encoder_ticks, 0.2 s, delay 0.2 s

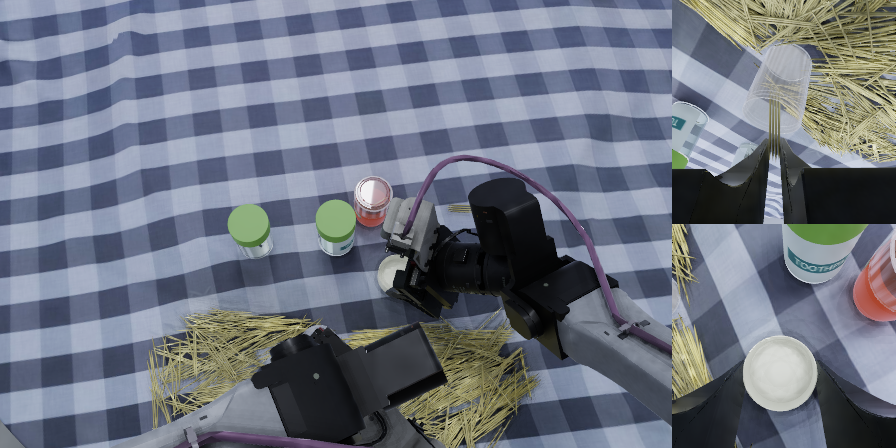R joints 31 114 69 -1 -35 -29, 363 -49 20, 18 79 -58, 97 -24 -2, 50. L joints -62 115 95 -61 -11 67, 249 44 70, 25 -4 -97, -77 60 -22, 8. Camera 155 12 757, 34 3 -94, 7 -100 -1
2405,3346,2834,2039,1645,1713,50,1344,3355,3128,1354,1920,2805,8

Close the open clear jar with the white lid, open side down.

2405,3346,2834,2039,1645,1713,44,1344,3355,3128,1354,1920,2802,5
